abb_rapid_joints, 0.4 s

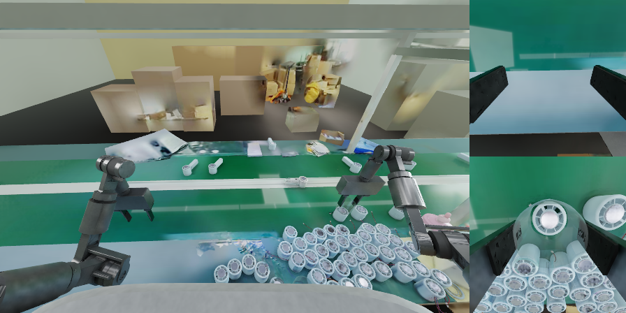R joints 154 -58 -103 -53 28 114 -10, 575 -567 118, 1 0 -100, -1 -100 0, 62. L joints -119 -88 103 -109 -12 135 -21, 477 427 138, 1 -1 -100, 3 -100 1, 94. Torso joints 257. Base. Camera 55 -1 783, 81 0 -58, 0 -100 0
T_ROB_R: MoveAbsJ [153.8,-58.5,-102.8,-52.6,28.2,114.4,-10.0], vmax, fine, tool0;
T_ROB_R: g_MoveTo 62.4;
T_ROB_L: MoveAbsJ [-118.6,-88.2,103.5,-108.7,-11.6,135.0,-21.0], vmax, fine, tool0;
T_ROB_L: g_MoveTo 93.9;
Set_torso [257.0];
Set_base [0.0,0.0,0.0];

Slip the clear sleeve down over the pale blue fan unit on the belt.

T_ROB_R: MoveAbsJ [151.9,-59.8,-100.4,-51.2,25.4,112.0,-11.4], vmax, fine, tool0;
T_ROB_R: g_MoveTo 58.7;
